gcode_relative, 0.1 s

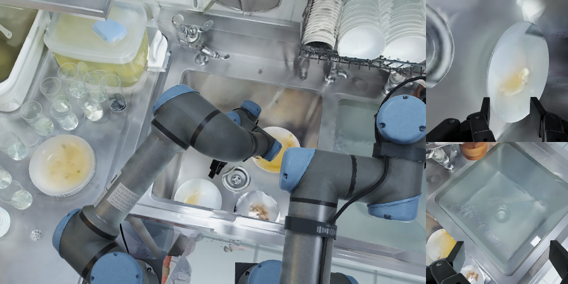R 282 -448 795, 27 -40 -87, -82 -57 0, 88. L 458 -31 97, -56 41 -72, -58 42 69, 44. Camera -113 -48 1632, 42 2 -91, 4 -100 0

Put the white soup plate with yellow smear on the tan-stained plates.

T2 G91 G1 X0.2 Y-0.5 Z-1.4 A-0.1 B0.2 C0.1 S44.0
